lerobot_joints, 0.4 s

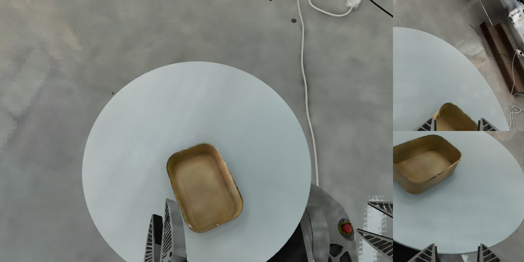R joints -138 -87 46 -150 62 -43 7, 382 -87 168, 46 53 -71, 88 -41 25, 39. L joints 143 7 -1 -161 -66 13 43, 387 246 151, 86 8 -50, 46 -55 70, 38. Camera 328 185 705, 35 2 -94, 2 -100 -1
{"right_j1.pos": -138.5, "right_j2.pos": -87.3, "right_j3.pos": 45.9, "right_j4.pos": -150.5, "right_j5.pos": 62.0, "right_j6.pos": -42.9, "right_j7.pos": 7.3, "right_grip.pos": 32, "left_j1.pos": 142.5, "left_j2.pos": 6.8, "left_j3.pos": -1.1, "left_j4.pos": -161.1, "left_j5.pos": -65.9, "left_j6.pos": 13.3, "left_j7.pos": 42.6, "left_grip.pos": 32}

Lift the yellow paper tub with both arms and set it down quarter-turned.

{"right_j1.pos": -98.0, "right_j2.pos": -88.3, "right_j3.pos": 6.5, "right_j4.pos": -151.2, "right_j5.pos": 60.2, "right_j6.pos": -42.6, "right_j7.pos": 12.1, "right_grip.pos": 33, "left_j1.pos": 139.9, "left_j2.pos": 8.5, "left_j3.pos": 1.1, "left_j4.pos": -160.4, "left_j5.pos": -61.4, "left_j6.pos": 15.4, "left_j7.pos": 45.7, "left_grip.pos": 33}
